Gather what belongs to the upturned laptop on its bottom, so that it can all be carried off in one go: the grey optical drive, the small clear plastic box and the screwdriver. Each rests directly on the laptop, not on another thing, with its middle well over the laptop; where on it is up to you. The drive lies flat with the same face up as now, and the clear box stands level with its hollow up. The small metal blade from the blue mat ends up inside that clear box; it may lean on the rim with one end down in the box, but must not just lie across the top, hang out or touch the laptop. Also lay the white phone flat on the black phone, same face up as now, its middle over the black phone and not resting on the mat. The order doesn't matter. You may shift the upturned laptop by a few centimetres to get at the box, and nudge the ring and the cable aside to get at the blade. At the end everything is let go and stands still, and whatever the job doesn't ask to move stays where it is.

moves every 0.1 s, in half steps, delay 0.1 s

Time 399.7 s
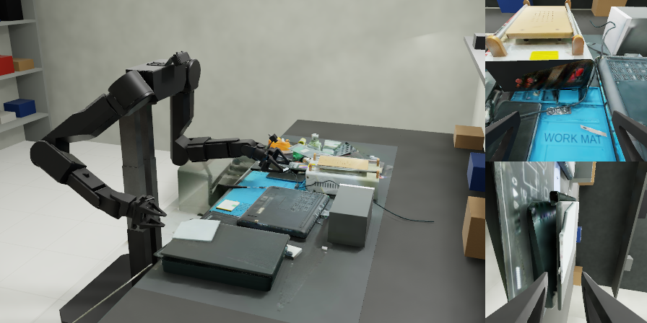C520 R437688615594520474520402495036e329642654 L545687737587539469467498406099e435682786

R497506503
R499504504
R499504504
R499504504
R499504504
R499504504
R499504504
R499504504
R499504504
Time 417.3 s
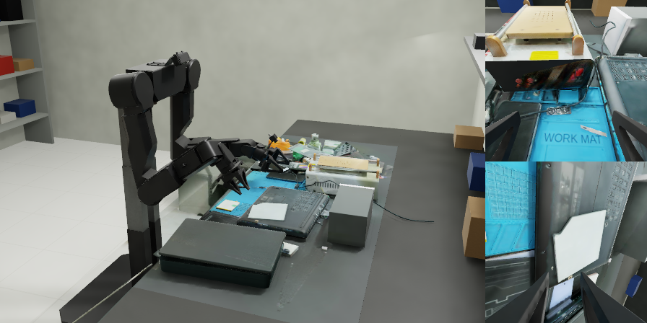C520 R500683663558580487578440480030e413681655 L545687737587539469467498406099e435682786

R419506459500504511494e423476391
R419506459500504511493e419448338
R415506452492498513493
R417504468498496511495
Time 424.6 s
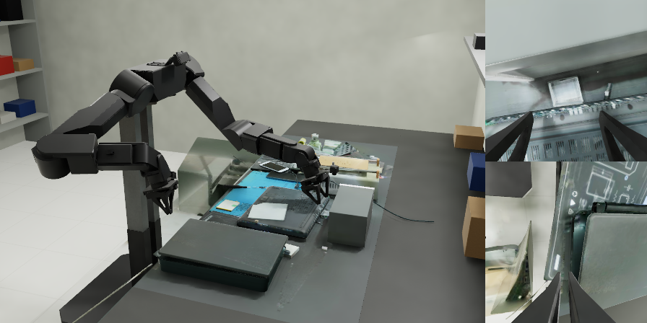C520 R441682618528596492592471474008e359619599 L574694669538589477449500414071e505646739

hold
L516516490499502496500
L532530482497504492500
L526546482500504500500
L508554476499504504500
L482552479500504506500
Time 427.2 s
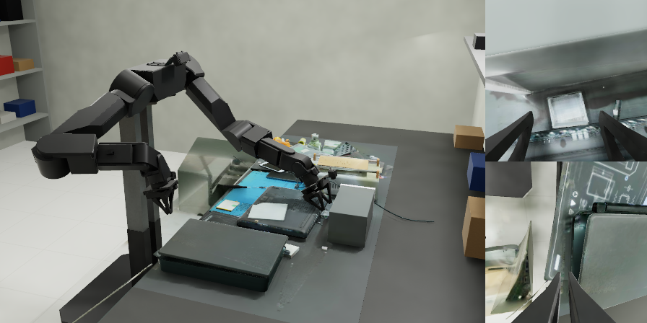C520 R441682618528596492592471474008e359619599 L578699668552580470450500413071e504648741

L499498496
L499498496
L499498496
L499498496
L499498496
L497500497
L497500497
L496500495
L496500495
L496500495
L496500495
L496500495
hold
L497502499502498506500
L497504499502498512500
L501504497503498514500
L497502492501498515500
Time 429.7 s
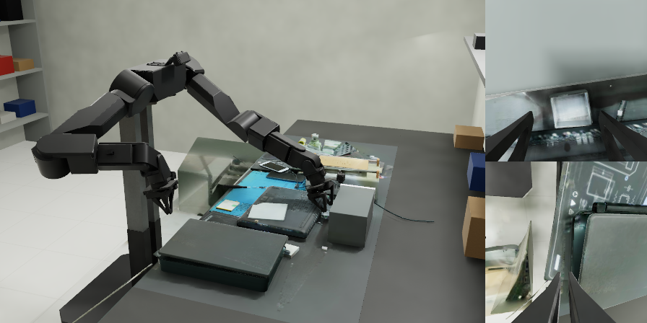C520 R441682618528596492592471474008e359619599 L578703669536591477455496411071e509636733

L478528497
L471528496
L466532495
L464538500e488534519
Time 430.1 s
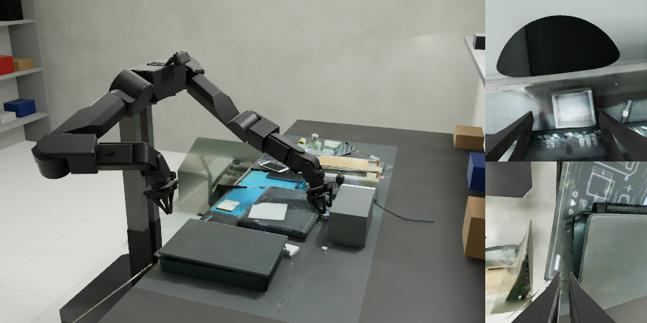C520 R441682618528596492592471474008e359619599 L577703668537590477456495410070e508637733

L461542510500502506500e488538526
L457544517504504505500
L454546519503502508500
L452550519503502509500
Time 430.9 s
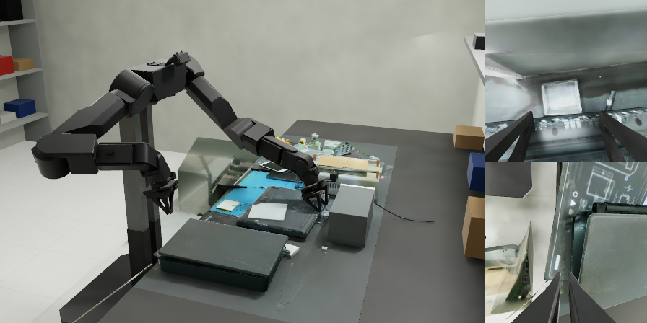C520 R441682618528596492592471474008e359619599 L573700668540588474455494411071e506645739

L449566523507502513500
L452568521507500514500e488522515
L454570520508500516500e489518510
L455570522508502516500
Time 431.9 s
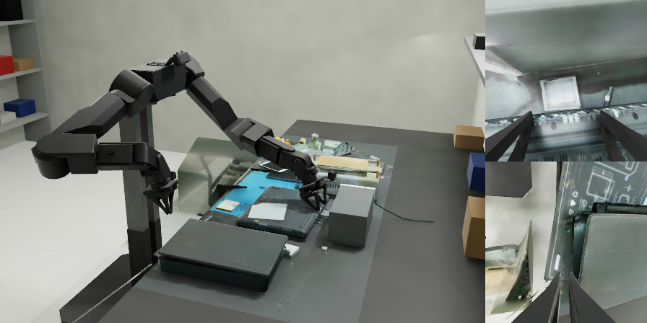C520 R441682618528596492592471474008e359619599 L572700668541587473454495411071e506645741

L457594524509500520500
L459604529510498522500
L458610530512496521500
L451616534514496522500
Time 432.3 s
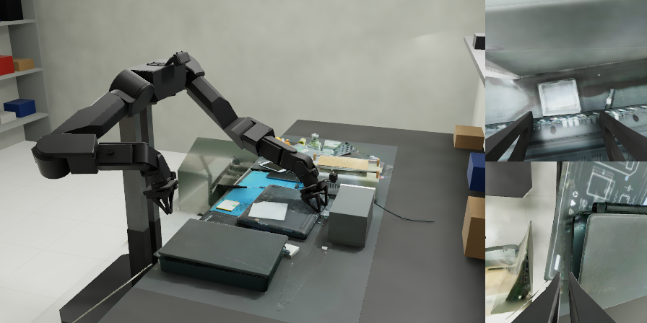C520 R441682618528596492592471474008e359619599 L574702667540587472454493412071e507643739

L500500500500500500500
L500500500500500500500
L494504494
L491518505
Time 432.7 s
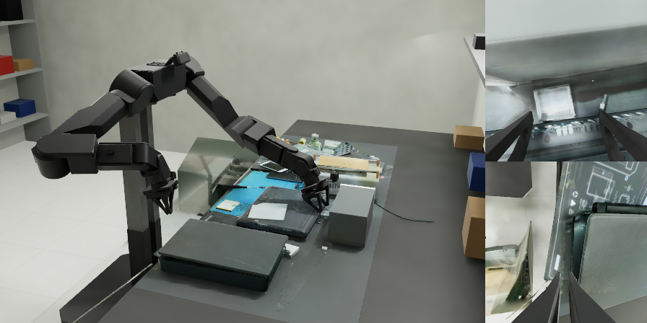C520 R441682618528596492592471474008e359619599 L574700665541586470452493413071e507642738

L493520509
L493520509
L496524514505498507500
L502526518508496512500
L507526521509494514500
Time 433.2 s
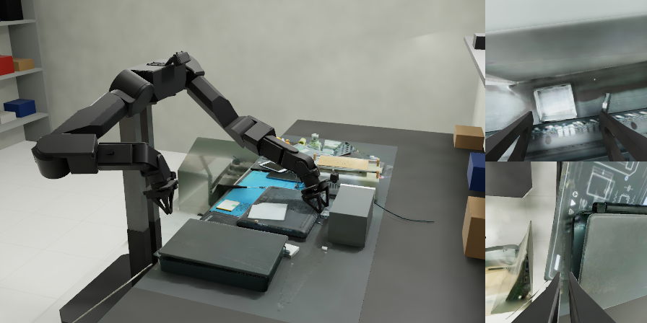C520 R441682618528596492592471474008e359619599 L575702667539588472452493412071e508640737

L508526523509494514500
L494532508506496511500
L487538505503496508500
L473546507503498509500
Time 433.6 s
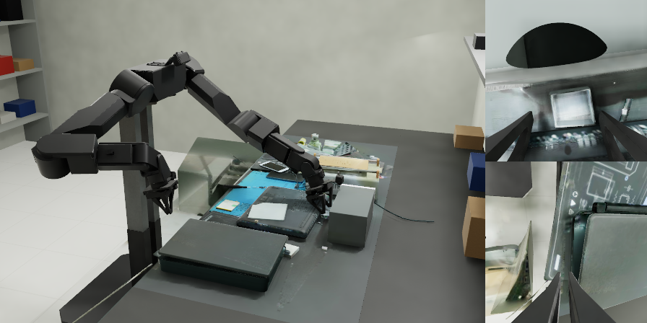C520 R441682618528596492592471474008e359619599 L578704669537590477455496411071e510635733

L465550510502500512500
L456560514505500513500
L447572519505500515500
L439582520506500517500
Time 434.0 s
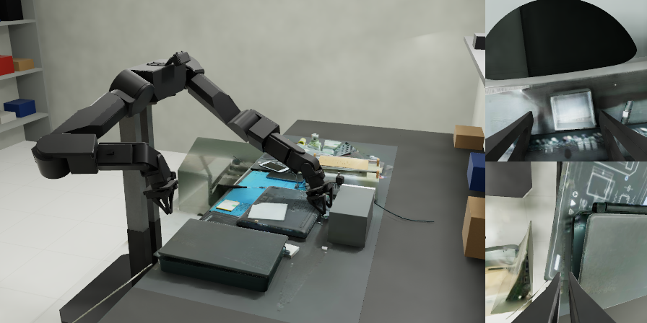C520 R441682618528596492592471474008e359619599 L578704669537590477455495411071e510634733

L430594525507500519500
L423604527507500521500
L413616531508502523500
L415616530511502524500
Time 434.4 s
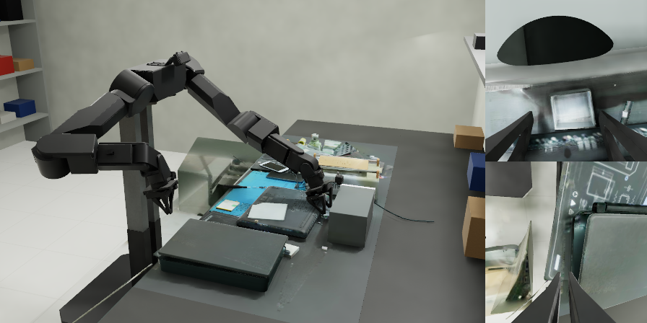C520 R441682618528596492592471474008e359619599 L578704669539589476456495411071e509636734

L416616532511502524500e477540506
L416616532511502526500
L408620535515504524500
L410618534513502525500
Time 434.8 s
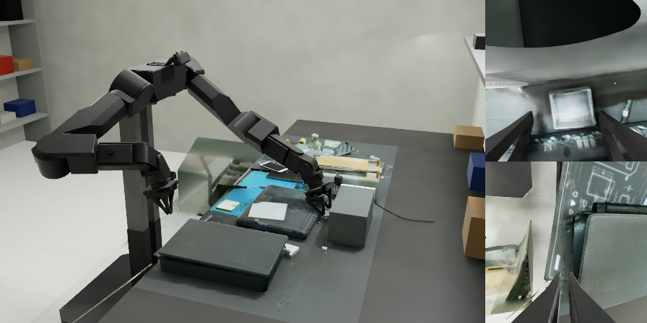C520 R441682618528596492592471474008e359619599 L578705669539589475456494411071e510636735

L410620534513502525500
L412622533513502525500
L412620533513502525500
L410622534514502527500
L410622534512502528500
L412622533513500525500
L412622533513500525500
L412620533514500527500
L410620534514502527500
L412622533513500525500
L412620533513500525500
L410622534514502527500
L500500500500500500500
hold
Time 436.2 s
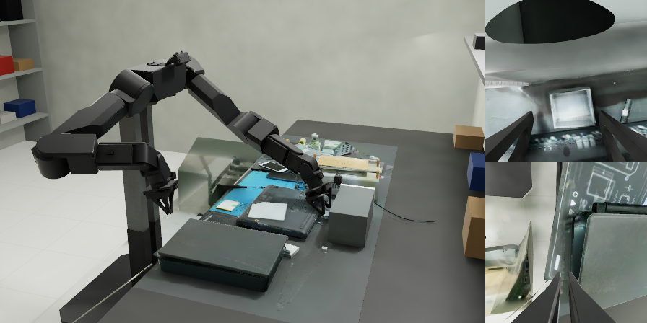C520 R441682618528596492592471474008e359619599 L577704669539589475455494411071e510636735

L498504501
L494508502
L492510503
L492510501
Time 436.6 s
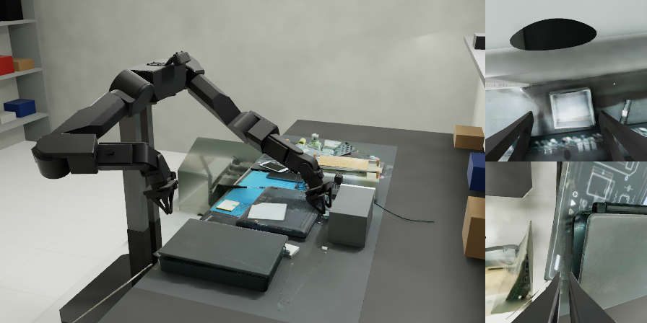C520 R441682618528596492592471474008e359619599 L578704669539589475455495411071e510636735

L482522504502500506500
L474534509503500508500
L466544512503502509500
L456560514504502511500
L447572517505502515500
L440584521508502516500
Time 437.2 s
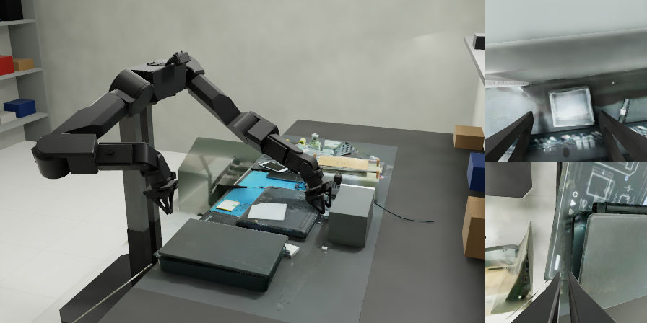C520 R441682618528596492592471474008e359619599 L577704669539589475455494411071e510637736

L433590526509502518500
L424594531509502518500
L420594531509502520500
L415596528509502520500
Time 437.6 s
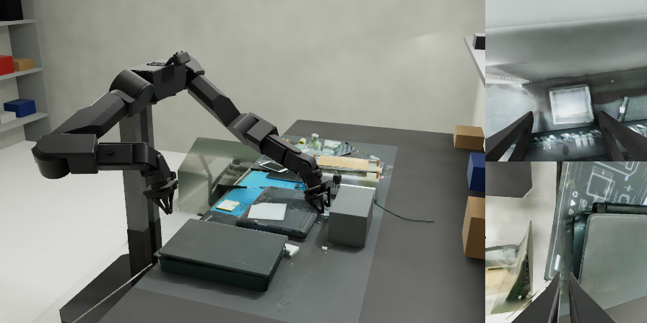C520 R441682618528596492592471474008e359619599 L576703670539588474455494411071e509639738

L417598534511502519500
L413600531509504520500
L411600531510504522500
L412602533512502521500
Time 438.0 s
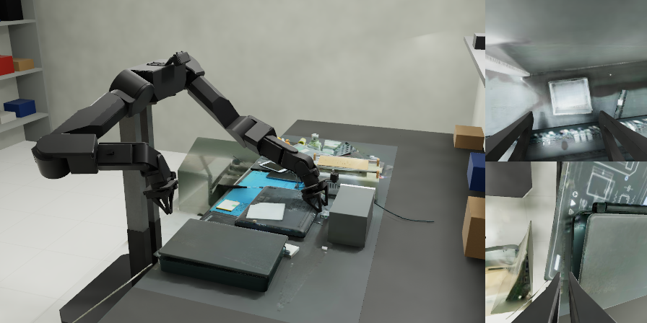C520 R441682618528596492592471474008e359619599 L574703671540588474456494411071e508643742

L410604534512502521500
L408606533512504521500e473546526
L424588525510504518500e480534520
L442568516511506513500
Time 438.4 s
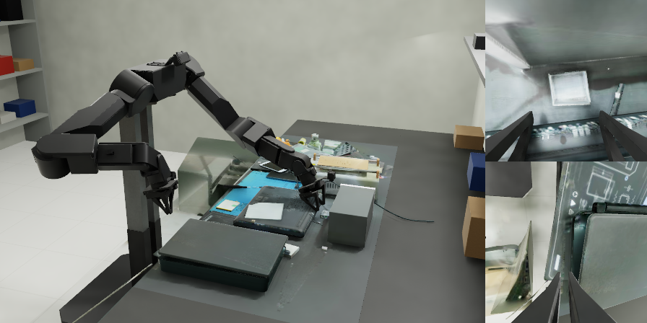C520 R441682618528596492592471474009e359619599 L572702671541587474456494410071e508645744

L460550512508502512500
L472530506506502506500
L492518496504502499500
L510508486500502494500
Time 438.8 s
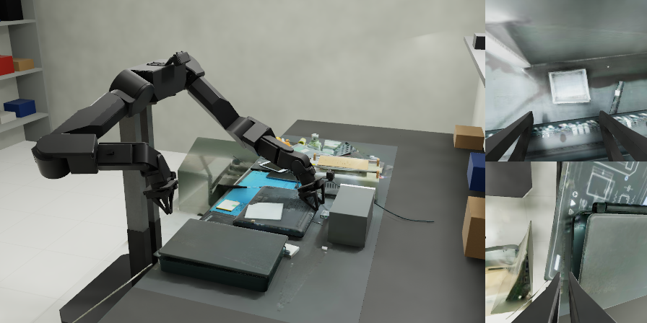C520 R441682618528596492592471474009e359619599 L572702671542587474455495411071e508644744

L514506485498500494500
L511502488
L509500488497500499500
L512494487497500497500
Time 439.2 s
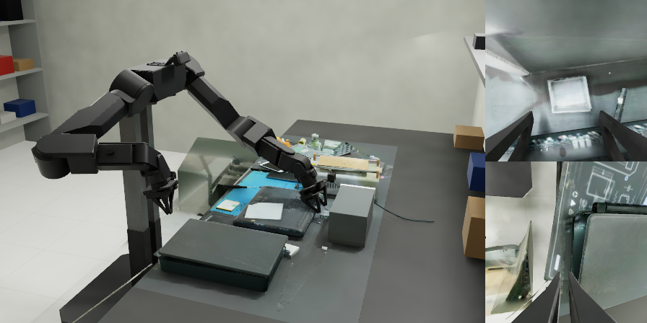C520 R441682618528596492592471474009e359619599 L575703670545585474455497411071e508643742

L509492484497500497500
L509492484495498498500
L504496486
L499498490
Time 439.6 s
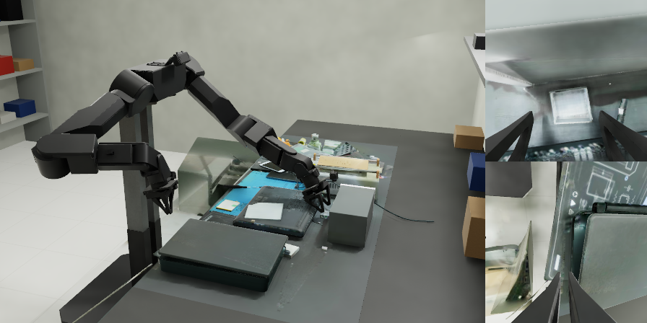C520 R441682618528596492592471474009e359619599 L577702669548584474455497411071e509641741

L495500491
L494498489
L494498489
L494498489
L494498489
L495498491
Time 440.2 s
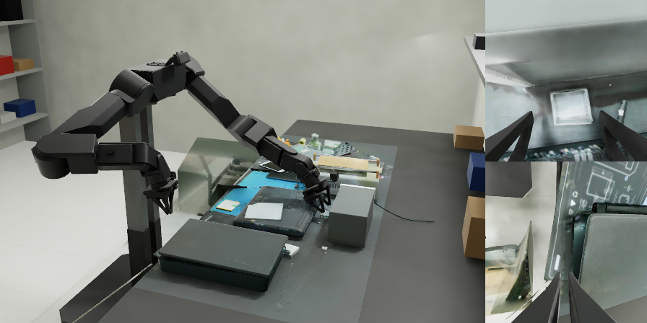C520 R441682618528596492592471474009e359619599 L577702669548584473456497410071e509641740

L498498494
hold
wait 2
L504514494499498498495
L509528490499494496495
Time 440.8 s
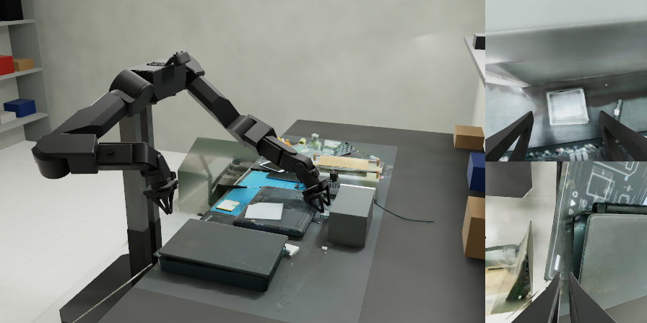C520 R441682618528596492592471474009e359619599 L577702668549583472455496411069e508640738

L502536495501494502500
L499536503503496503500
L506530511
L505528513
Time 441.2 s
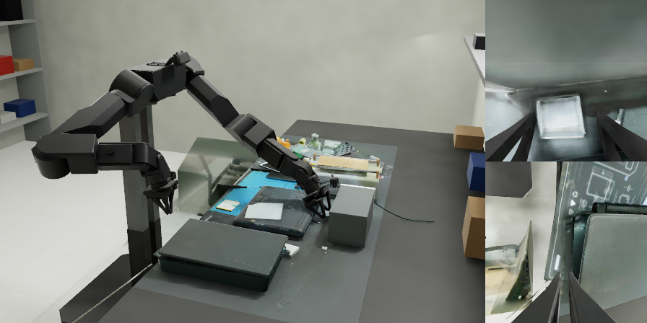C520 R441682618528596492592471474009e359619599 L578707665550582472457496410066e507638732

L500522513
L496520514
L496518512503498503460
L496518512503498503460
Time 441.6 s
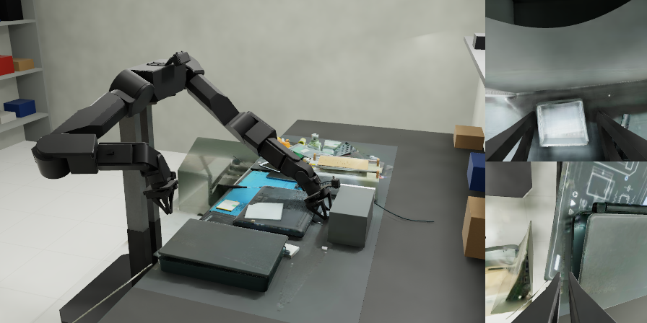C520 R441682618528596492592471474009e359619599 L579707665551582472457496410052e508635729

L495518517503498503460
L498518518503496501460
L498514513503498501460
L496516512501500502460
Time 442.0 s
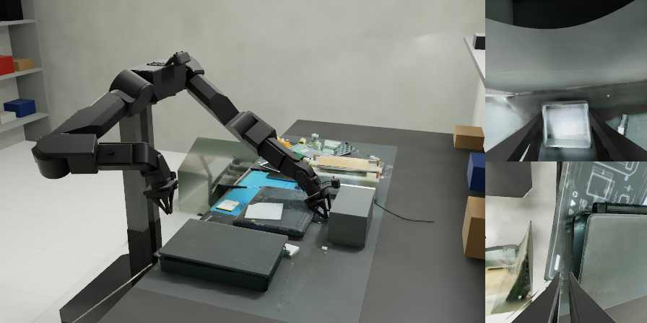C520 R441682618528596492592471474009e359619599 L579707665550582473458496409047e507635730

L495496515
L493478515
L493452515
L491434518
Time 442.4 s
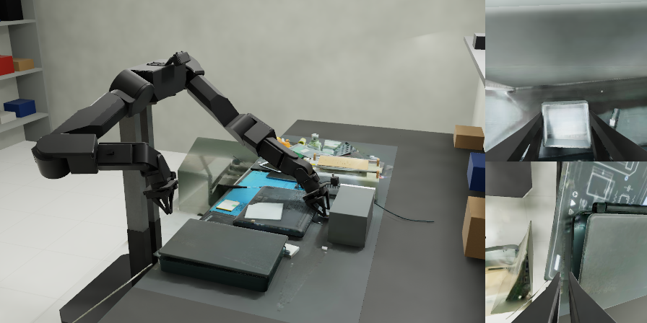C520 R441682618528596492592471474009e359619599 L577703666548584474460495409047e508639735

L467446520499508496490
L444468526501514496490
L434494534501514497490
L435506538502512499490
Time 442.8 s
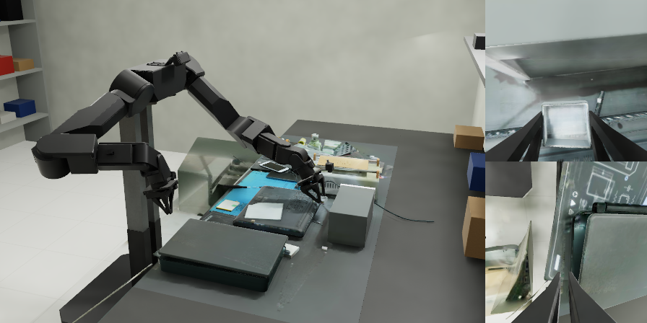C520 R441682618528596492592471474009e359619599 L569694670547584472455495411047e508646747

L446500532501510497490
L453498529501510497490
L459506529502508499490e495516546
L468512528504506499490
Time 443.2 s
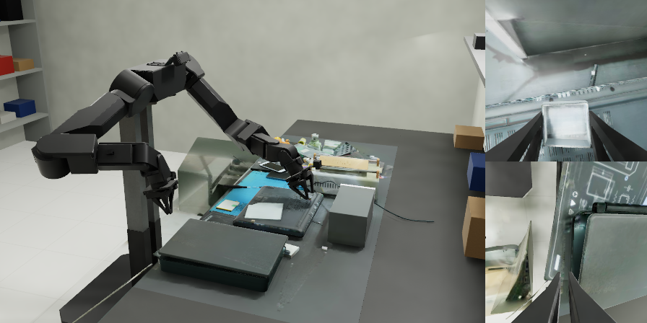C520 R441682618528596492592471474009e359619599 L560691673546583469450495414047e506651756

L478514523
L480516520
L478516523504502501490
L480518526
